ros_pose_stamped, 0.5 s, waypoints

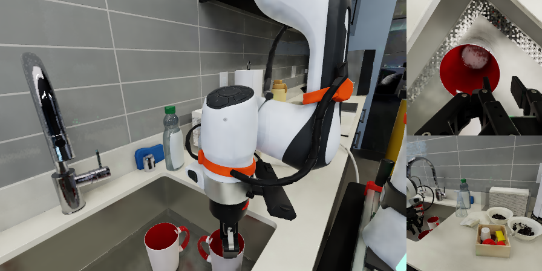R 286 193 141, 7 -8 -99, -64 76 -10, 32. Camera 94 462 519, 64 -69 -33, -74 -67 -4
pose: {position: {x: 0.2858, y: 0.1931, z: 0.1409}, orientation: {x: -0.344, y: 0.937, z: -0.049, w: 0.019}}
gripper: {position: 0.0324}

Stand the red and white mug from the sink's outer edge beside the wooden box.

pose: {position: {x: 0.2847, y: 0.1905, z: 0.0940}, orientation: {x: -0.344, y: 0.937, z: -0.049, w: 0.018}}
gripper: {position: 0.0321}
